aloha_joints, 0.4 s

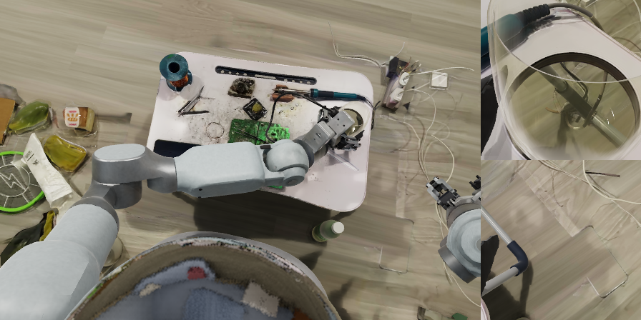R joints 32 -6 -79 135 133 -6 71, 350 -419 422, 41 -29 -86, -57 -82 1, 92. L joints 19 -80 51 -76 -55 13 -30, 551 -209 266, 69 -53 -50, -61 -79 -1, 83. Camera 128 0 1218, 24 6 -97, 24 -97 0
[0.339, -1.394, 0.882, -1.321, -0.966, 0.219, -0.518, 0.90, 0.552, -0.108, -1.381, 2.348, 2.318, -0.104, 1.233, 0.99]

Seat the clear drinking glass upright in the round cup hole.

[0.339, -1.392, 0.883, -1.322, -0.968, 0.218, -0.521, 1.00, 0.485, -0.189, -1.451, 2.408, 2.129, -0.116, 1.088, 1.00]
